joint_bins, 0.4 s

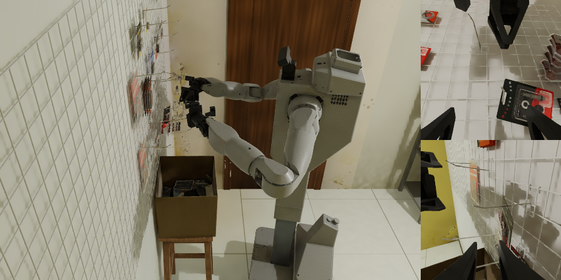R joints -48 -35 42 102 -59 -23 33, 615 53 1397, 20 98 2, 98 -20 -1, 22. L joints 74 84 -73 -126 1 -6 4, 551 189 1431, 66 -75 -4, -5 1 -100, 69. Torso joints -154. Base. Camera 109 1746 2355, 17 -81 -56, -98 -21 0

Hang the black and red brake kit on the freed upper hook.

133 122 126 137 126 126 122 63 128 128 128 128 128 128 128 198 128 128 128 128
